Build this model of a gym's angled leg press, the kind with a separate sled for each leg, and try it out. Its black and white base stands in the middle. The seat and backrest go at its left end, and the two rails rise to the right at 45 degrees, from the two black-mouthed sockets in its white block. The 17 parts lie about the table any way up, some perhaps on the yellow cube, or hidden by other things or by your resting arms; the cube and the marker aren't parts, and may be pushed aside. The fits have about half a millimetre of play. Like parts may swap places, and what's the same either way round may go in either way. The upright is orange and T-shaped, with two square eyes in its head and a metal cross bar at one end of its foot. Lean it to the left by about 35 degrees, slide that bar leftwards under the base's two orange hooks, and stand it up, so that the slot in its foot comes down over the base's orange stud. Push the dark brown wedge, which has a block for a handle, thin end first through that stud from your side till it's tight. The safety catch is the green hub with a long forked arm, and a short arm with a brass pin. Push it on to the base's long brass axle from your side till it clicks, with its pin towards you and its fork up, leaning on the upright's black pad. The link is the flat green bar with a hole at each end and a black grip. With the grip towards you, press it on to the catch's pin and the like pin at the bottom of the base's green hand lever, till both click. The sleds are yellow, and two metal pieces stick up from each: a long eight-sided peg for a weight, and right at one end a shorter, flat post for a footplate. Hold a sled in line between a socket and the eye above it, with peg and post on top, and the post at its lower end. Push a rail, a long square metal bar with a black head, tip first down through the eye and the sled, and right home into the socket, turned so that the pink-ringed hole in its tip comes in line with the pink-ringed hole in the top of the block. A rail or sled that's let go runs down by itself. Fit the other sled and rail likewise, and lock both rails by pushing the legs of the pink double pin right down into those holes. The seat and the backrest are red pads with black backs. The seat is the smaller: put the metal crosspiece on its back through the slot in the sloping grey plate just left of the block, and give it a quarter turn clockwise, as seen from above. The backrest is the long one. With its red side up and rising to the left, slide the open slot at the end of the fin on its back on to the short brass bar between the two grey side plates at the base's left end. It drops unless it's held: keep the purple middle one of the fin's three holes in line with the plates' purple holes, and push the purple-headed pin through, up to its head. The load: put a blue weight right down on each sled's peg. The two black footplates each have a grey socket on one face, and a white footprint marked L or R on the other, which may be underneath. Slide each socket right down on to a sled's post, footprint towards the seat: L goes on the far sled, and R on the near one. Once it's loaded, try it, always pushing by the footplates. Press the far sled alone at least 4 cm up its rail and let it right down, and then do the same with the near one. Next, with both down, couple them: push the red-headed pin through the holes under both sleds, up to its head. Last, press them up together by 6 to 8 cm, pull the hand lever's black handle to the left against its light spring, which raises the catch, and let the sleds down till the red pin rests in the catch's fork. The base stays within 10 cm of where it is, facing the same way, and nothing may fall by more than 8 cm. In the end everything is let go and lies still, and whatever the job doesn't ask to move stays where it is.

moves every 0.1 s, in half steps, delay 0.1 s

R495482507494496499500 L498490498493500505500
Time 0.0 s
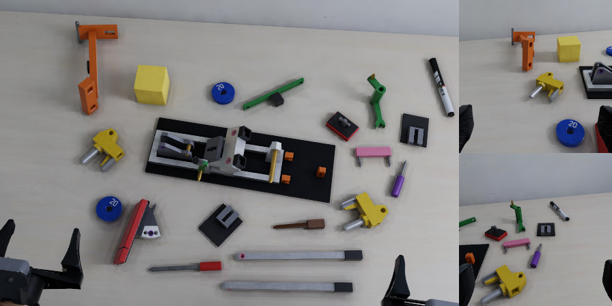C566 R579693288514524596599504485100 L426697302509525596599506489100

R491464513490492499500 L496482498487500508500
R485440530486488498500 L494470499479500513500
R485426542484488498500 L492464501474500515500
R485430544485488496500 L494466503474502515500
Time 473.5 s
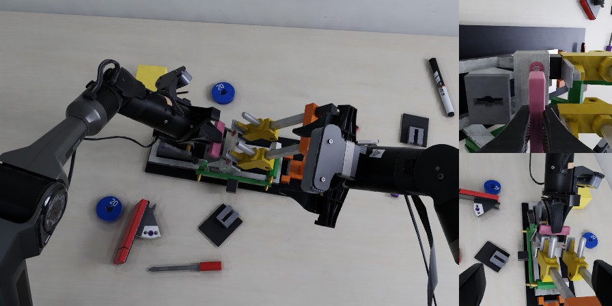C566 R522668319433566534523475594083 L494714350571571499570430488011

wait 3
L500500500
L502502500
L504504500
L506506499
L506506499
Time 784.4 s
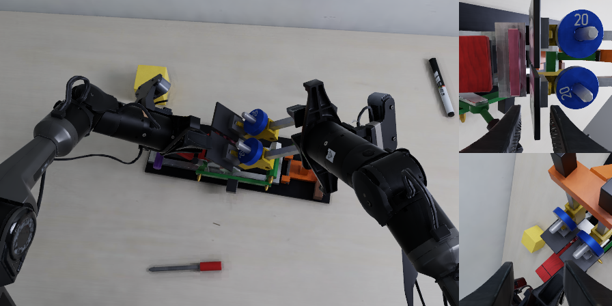C566 R526669335467566568521575437039 L489704342578563504563423488024

R488510483540474477500 L497490506
R488510487539472475500 L497490506
R486512488537472475500 L497488506
R482516486535470474500 L497490506
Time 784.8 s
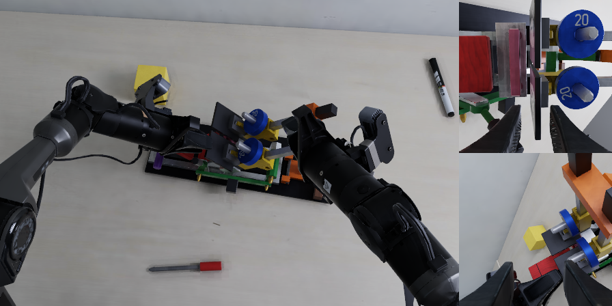C566 R525671332464555575537582457039 L489704342578563504563423488024

R482524484533470472500 L497490506
R482530484529470470500 L497490506
R484534482525472471500 L497490506
R473500489527476489500 L497490506
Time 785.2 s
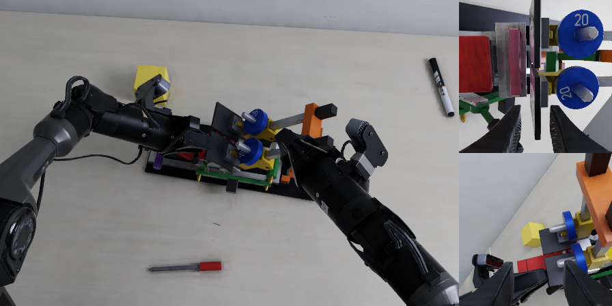C566 R523676330460548578554581477039 L489704342578563505563423488024

R462464499531480504500 L497492506
R468464500523484507500 L498494504
R479484494516488500500
R484520484512484486500
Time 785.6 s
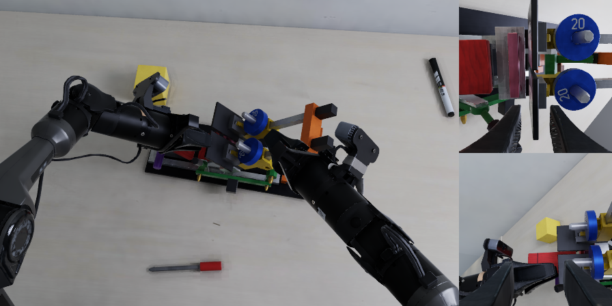C566 R519672330452538579556582495039 L489703342578563506563423488024

R483546476515478476500
R476554469519470472500
R470554465521466471500
R465554462521464471500
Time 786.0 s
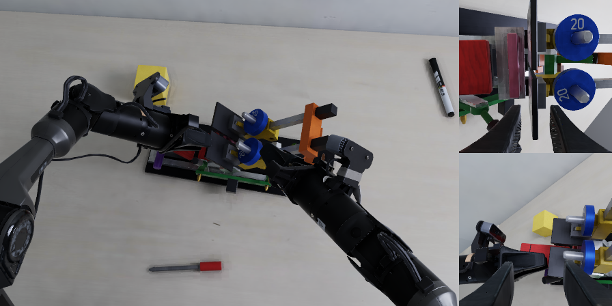C566 R517678326447537577564576507039 L489703343578563506563423488024

R463558460521460471500
R463562456521460471500
R462562452519458474500
R464562450519456476500
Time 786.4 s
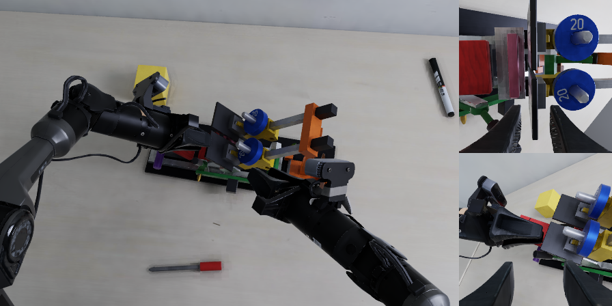C566 R513685320438537569571564529039 L489703343578563506563423488024

R464562448518456478500
R464560448518456478500
R468560449518458478500
R472558453518458478500
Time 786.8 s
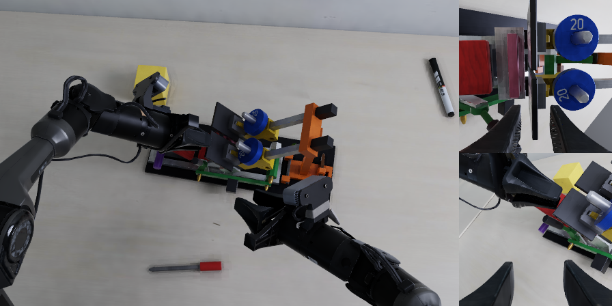C566 R507693312427538557568552552039 L489703343578563506563423488024

R474558453518456480500
R476558454518456480500
R477560456518456482500
R479560460518456482500
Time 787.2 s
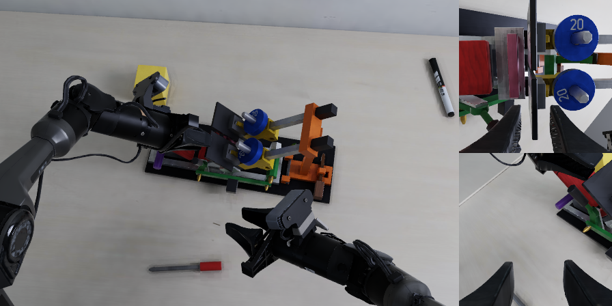C566 R503701306419541543558539572039 L489703343578563506563423488024

R482560464516456482500
R484560470516456482500
R485558476518456484500
R486556484520456485500
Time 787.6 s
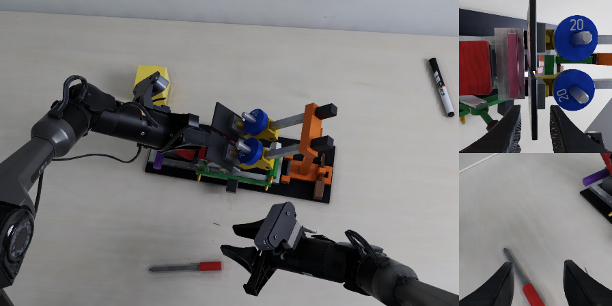C566 R500710300415546527542527587039 L489703343578563506563423488024

R488556487520456485500
R492558487519456488500
R494556487517458490500
R497542488511468495500
